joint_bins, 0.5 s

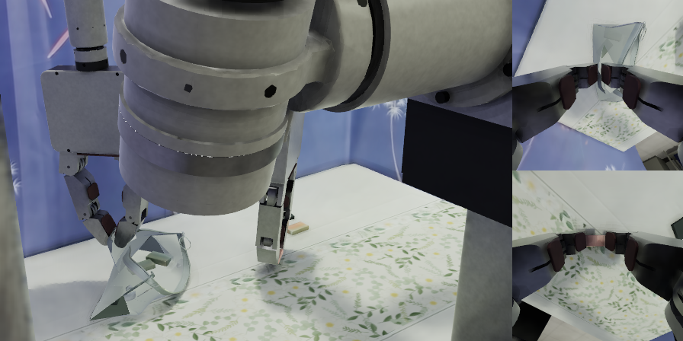R joints -1 103 151 68 97 -59 -141, 474 2 25, 5 7 -100, 63 -77 -2, 36. L joints 163 -111 -73 -40 154 70 45, 575 241 77, -3 -3 -100, -79 -62 4, 18. Camera -342 628 582, 75 -55 -37, -59 -81 0

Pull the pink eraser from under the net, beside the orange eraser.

140 109 113 136 142 135 188 89 128 128 128 128 128 128 128 46
